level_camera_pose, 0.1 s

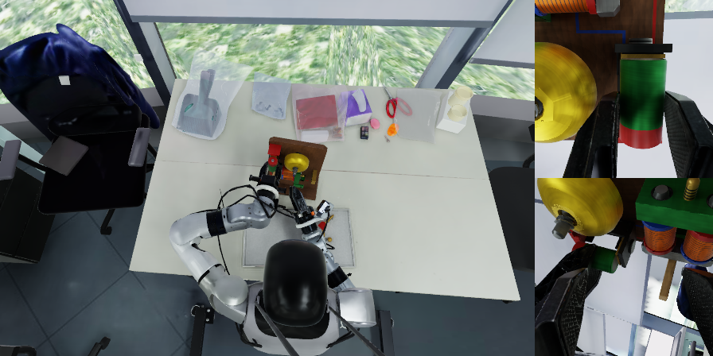R 71 860 351, -38 -37 85, -6 93 37, 60. L 10 793 398, 18 30 94, -98 -1 19, 26. Camera 1038, -1 91 41, 100 1 0
R518715338462463585494593537060 L502698350518530594402499519026

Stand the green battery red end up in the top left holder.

L503698351517530594402499518012
